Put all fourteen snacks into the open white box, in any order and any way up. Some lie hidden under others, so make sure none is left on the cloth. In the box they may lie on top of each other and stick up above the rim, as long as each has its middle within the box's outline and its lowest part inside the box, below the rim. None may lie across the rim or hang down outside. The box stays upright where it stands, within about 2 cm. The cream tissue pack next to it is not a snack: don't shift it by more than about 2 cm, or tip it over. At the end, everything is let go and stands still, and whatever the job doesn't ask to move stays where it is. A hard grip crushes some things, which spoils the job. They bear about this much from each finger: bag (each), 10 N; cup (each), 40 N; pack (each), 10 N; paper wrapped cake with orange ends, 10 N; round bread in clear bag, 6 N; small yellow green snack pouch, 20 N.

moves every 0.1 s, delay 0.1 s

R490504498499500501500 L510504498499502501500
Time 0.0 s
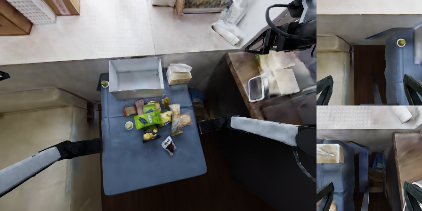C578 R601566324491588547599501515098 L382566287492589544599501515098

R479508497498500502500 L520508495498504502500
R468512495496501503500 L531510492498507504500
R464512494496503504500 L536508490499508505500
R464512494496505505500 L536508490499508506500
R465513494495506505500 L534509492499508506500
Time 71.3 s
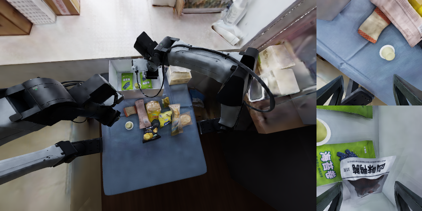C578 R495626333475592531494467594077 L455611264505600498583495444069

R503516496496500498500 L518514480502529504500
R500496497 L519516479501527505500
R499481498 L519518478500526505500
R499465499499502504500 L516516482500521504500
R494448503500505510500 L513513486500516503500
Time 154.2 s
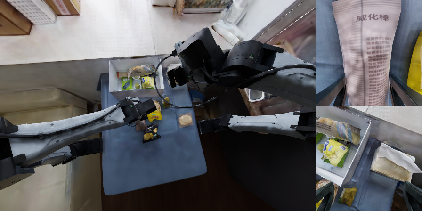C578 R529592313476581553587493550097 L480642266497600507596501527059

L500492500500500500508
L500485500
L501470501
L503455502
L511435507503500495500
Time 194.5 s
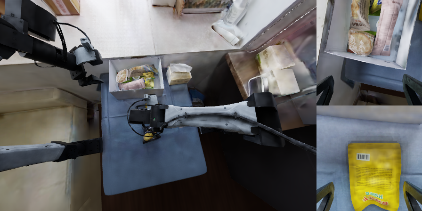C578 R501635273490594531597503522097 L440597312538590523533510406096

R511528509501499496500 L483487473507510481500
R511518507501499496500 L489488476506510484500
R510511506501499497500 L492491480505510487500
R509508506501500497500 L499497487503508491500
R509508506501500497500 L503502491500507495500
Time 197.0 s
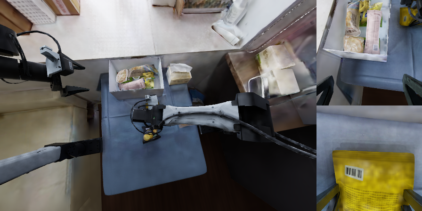C578 R502642276492594534597500523076 L431592302560576525526511404096

R501495497499500500509
R501490497
R500480495
R500470494
R495456493
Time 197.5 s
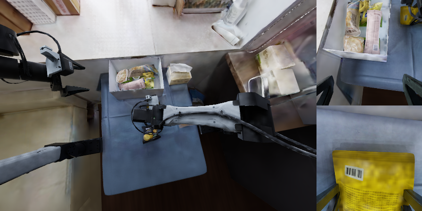C578 R505642275496595532597496523076 L431592302560576525526511404096

R488443494502500506500
R480445497503501510500
R477444496504500513500
R482448495504500511500
R485449495504500509500
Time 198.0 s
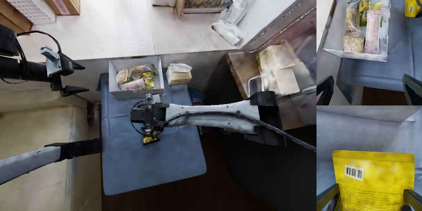C578 R508632273501595530597492523076 L431592302560576525526511404096

R483450496504501510500
R483458498504501511500
R485461499504501511500
R487463499504500509500
R487462499504500509500
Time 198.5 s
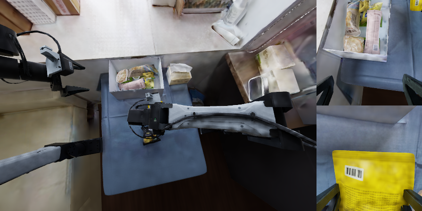C578 R507625271502595530597491522076 L431592302560576525526511404096

R485462499504500510500
R486463499504500510500
R487463499504500510500
R487463499504500510500
R487465499504500510500
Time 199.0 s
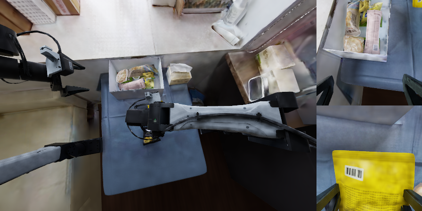C578 R507621271502595530597491523076 L431592302560576525526511404096

R487468499504500510500
R488470500504500510500
R488471500504500510500
R488471500504500510500
R489472500504500509500
R491476501504500508500
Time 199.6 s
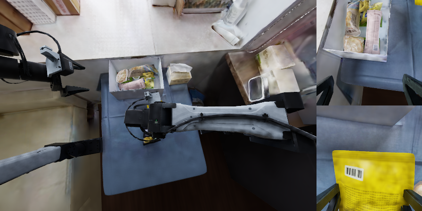C578 R506618270499595530597494523076 L431592302560576525526511404096

R495485503503501505500
R498495503
R499500502
hold
hold
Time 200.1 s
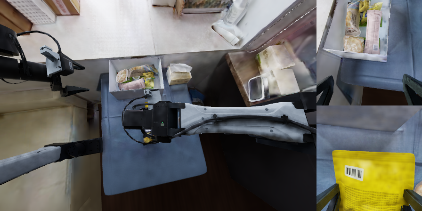C578 R504612270493594533598499522076 L431592302560576525526511404096

hold
hold
R500502500
R500502500
R500502500
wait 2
R496498510501500500500
R492495521
R488491531503500500500
R488494541504501499500
R488496543505500498500
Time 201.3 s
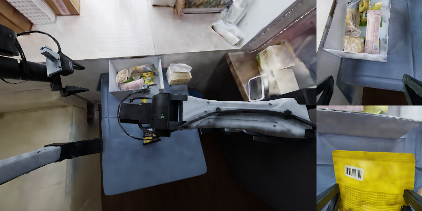C578 R500608276489593535598504520076 L431592302560576525526511404096

R493500530504499497500
R493499530504499498500
R491497533505499498500
R488495541505500499500
R492499534505500498500
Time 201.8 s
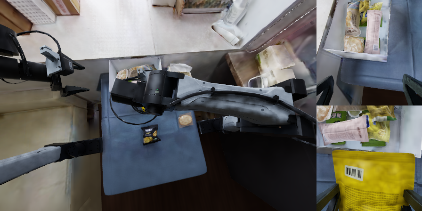C578 R495603289487591540598506518076 L431592302560576525526511404096

R493500534505500498500 L505502496499500501500
R491500535505500499500 L510504491
R488498541506500500500 L514506488499500502500
R492501534505500499500 L512505487
R490504535505500500500 L517509481498499504500
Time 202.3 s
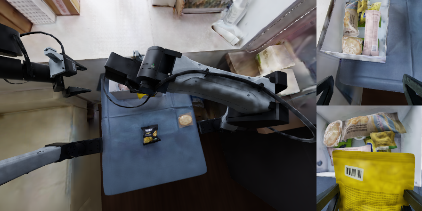C578 R491599303485588546598508516076 L434592300559577524525511404096

R487506538506500501500 L522513477497499506500
R485508544506500502500 L528515471497499507500
R491509535505500499500 L518513479497498505500
R493518530504499498500 L517514478496497507500
R491525528504499498500 L521517476496497508500
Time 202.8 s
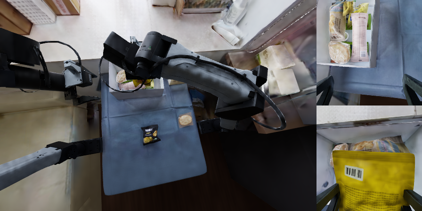C578 R486599317482583552598513514076 L444595293555581521521511403096

R491532530503500498500 L527519470496498509500
R498532523501500495500 L516514479497496507500
R502534515500500494500 L515514480497495508500
R501533509500500495500 L519516478497496510500
R503538506500500494500 L525518473497497511500
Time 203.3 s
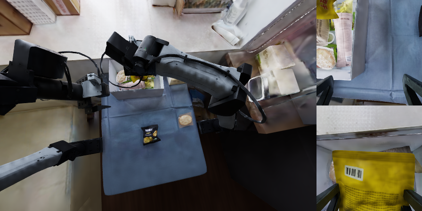C578 R482604325480581555598515514076 L455598283547587517518509402096

R506537504499500493500 L514516482498496509500
R507536503498500493500 L514518483497495510500
R507534503498500494500 L518520481497495511500
R506534502498500494500 L525520475496497512500
R507531502498500493500 L516513485498496509500
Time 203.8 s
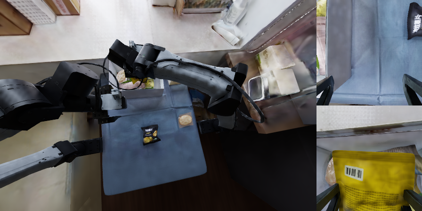C578 R481610325480581556598514514076 L465604273536592512514508401096

R507526503498500494500 L517508487499495508500
R506523503499500495500 L522508484499496509500
R507522503499500495500 L529511478498498510500
R507522502499500495500 L519509486499497507500
R507520502499500495500 L519508487500496507500
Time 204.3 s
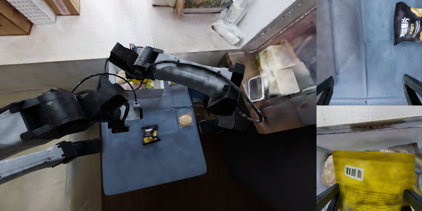C578 R481613325481581555598513514076 L476609264524597507512504401096

R506516502499500496500 L522507484500497508500
R504511502499500497500 L530510477499498509500
R502506502 L520509484499497507500
R500503501500499499519 L520509485500497506500
R500500500500499500519 L523509483500497507500
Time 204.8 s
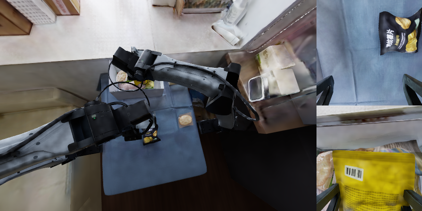C578 R483617326484582555599510514081 L485612256514599504511502401096

R500499500500500500510 L530512477499499508500
L521510483499498506500
L521509484500498505500
L524508482500498505500
L526510480500499505500
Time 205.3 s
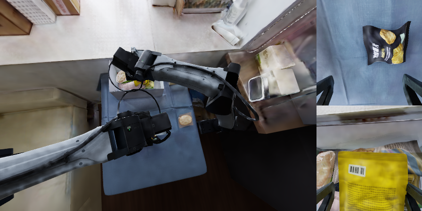C578 R483617326484582555599509514095 L496615249505600501511500401096

R500487499 L522512481500499506500
R500475500 L519510484500498505500
R497462501501495503500 L514506490
R495459502501492504500 L507504495
R499462500500489502500 L501503498
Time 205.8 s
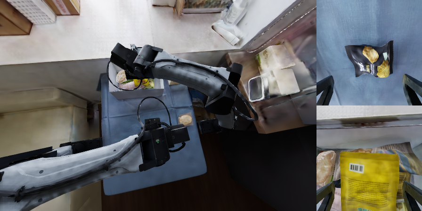C578 R484614326487583553599506515095 L504619242499600499510500401096

R497458499501489505500 L500502499
R496462497501491506500 L499503499
R500465495501492506500 L500503499
R504469494501492506500 L499503499
R507474493500493506500 L499503499
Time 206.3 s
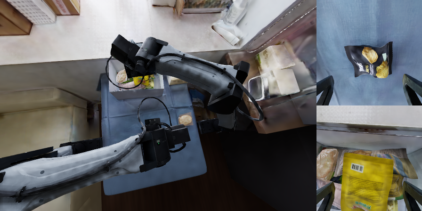C578 R485609326483584552597504525095 L505619242499600499512500401096

R508478493500493505500 L499502500
R507480493500494504500 L499502501
R507481493500493504500 L499502501
R506481493500493505500
R504480494500495505500
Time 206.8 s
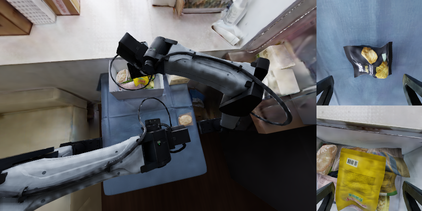C578 R489607325480584551595504530095 L505619241499600500512500401096

R501480495500496505500
R498481496500497505500
R498482496500498505500
R498482496500498505500
R498482496500498505500
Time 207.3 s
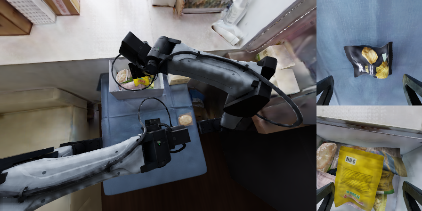C578 R490607325479584550594504532095 L505619241499600500512500401096

R498484496500498505500
R499489498500499503500
R500496499
R500502499
R500503500
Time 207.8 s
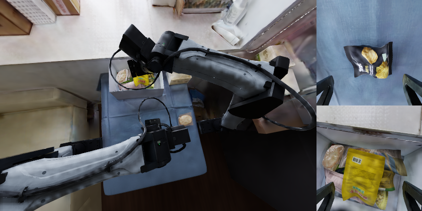C578 R489602324474582550594509534095 L505619241499600500512500401096

R500503500
R500503500
R500503500
R500502500
R500502500
R499502501
R499502501
hold
R509499498499501500500 L498506496503498498500
R520497494497501499500 L497512491507496496500
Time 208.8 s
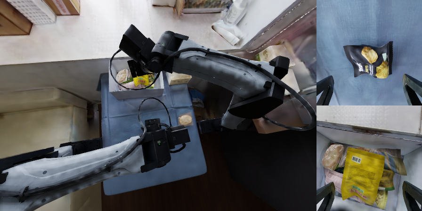C578 R490602324474583550594508534095 L504620241498600500512500401096

R533494490495502498500 L496509490509495494500
R540485488494504499500 L499496492510494491500
R540479487494504501500 L502487497510493490500
R540479487493505502500 L502487500510493490500
R541484485492505501500 L502491500510493491500
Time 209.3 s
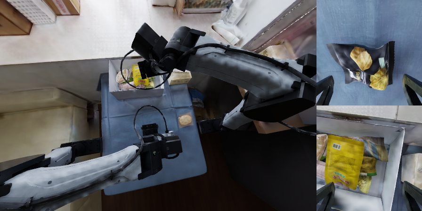C578 R503600320481588544595505531095 L502628237500600509516509402096

R542488485491506500500 L502492500509493491500
R528491488493504501500 L503489501507495492500
R527491488494504501500 L503491502507495492500
R532492486493504500500 L503495503507495491500
R534492486493504500500 L502496502506496492500
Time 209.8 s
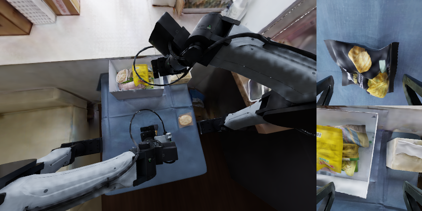C578 R517596316486592537597505526095 L501631237504598518522517404096

R530489489495504502500 L501500505504497493500
R527491489496503502500 L503502508503498493500
R518496490497502501500 L502503510502498494500
R510498493 L502502511502499495500
R504500495 L503501510502499496500
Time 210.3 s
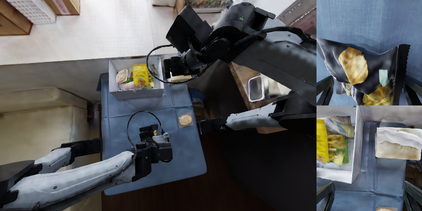C578 R528593313487594533597506522095 L500638238507597522524520405096

R504501495 L502501511501499497500
R504501496 L503499509500500497500
R504501496 L503498507499500497500
R503500497 L504498504495500496500
R502498498 L504498501491500495500
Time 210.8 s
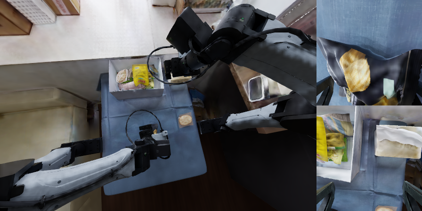C578 R528593312487594532597506522095 L499640240508597522526519405096

L504499500487500494500
L504499497485501493500
L504498496487501494500
L504497496490502495500
L504495496493502496500
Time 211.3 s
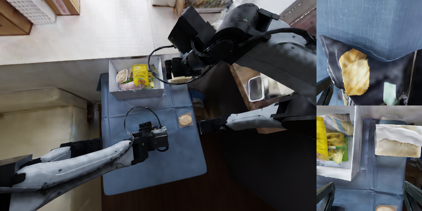C578 R529593312487594532598507521095 L499642240512599509528505404096

L504494497495502496500
L504494498497502496500
L505493500498501496500
L505493500499501496495
L504493501499501497495
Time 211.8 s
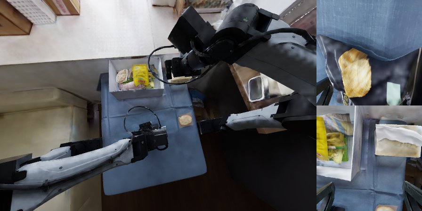C578 R529593312487594532598507521095 L499642239513599505527501404095

L503493501500501497495
L503493501500500498495
L503494501500500498495
L502496501500500499495
L502497501500500499495
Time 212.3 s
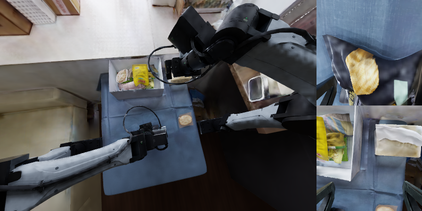C578 R529593312487594532598507521095 L500641239515599503526499404086

L502498501500500499495
L502498501500500499495
L501499501500500500495
L502499500500500500509
L501491500
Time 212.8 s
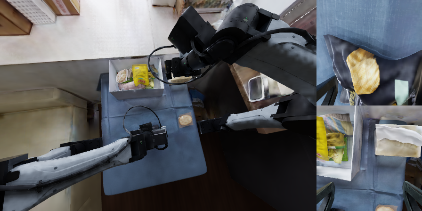C578 R529593312487594532598507521095 L500641239515599503526499404084

L501484500
L502469501
L504458502
L507466502501500496500
L506465502502500497500
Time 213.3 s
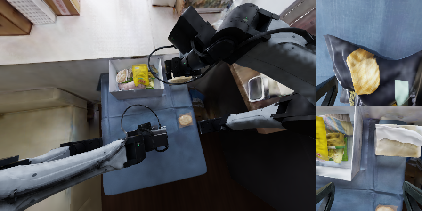C578 R529593312487594532598507521095 L499632239514599503526499404084

L502467502
L502465502
L505467503502500498500
L504472503
L503478503
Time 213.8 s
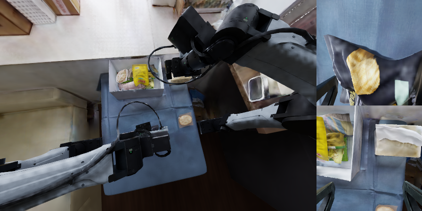C578 R529593312487594532598507521095 L499620239514599503526499404084

L503482503
L503484503
L503485503
L502486503
L502486503
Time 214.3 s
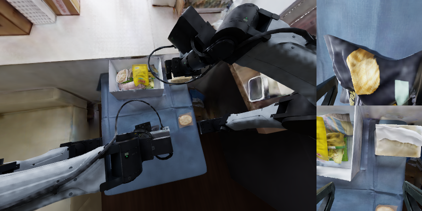C578 R529593312487594532598507521095 L499615239514599503526499404084

L502486503
L502488503
L502491503
L502493503
L502494503
